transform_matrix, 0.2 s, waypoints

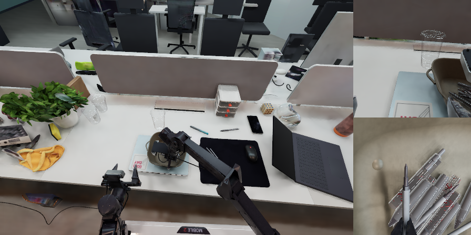R 367 122 66, 20 22 -96, 97 -16 16, 5. L 251 309 165, 100 0 -4, 0 -100 7, 86. Camera -43 72 859, 66 2 -75, 4 -100 1
right matrix: 0.115 0.973 0.198 0.367 0.963 -0.159 0.220 0.122 0.245 0.165 -0.955 0.066; gripper: 0.005
left matrix: 0.041 0.003 0.999 0.251 0.072 -0.997 0.000 0.309 0.997 0.072 -0.042 0.165; gripper: 0.086

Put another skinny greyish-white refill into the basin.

right matrix: 0.111 0.971 0.214 0.368 0.959 -0.161 0.234 0.126 0.261 0.179 -0.948 0.068; gripper: 0.000
left matrix: 0.041 0.002 0.999 0.251 0.072 -0.997 -0.001 0.309 0.997 0.072 -0.041 0.165
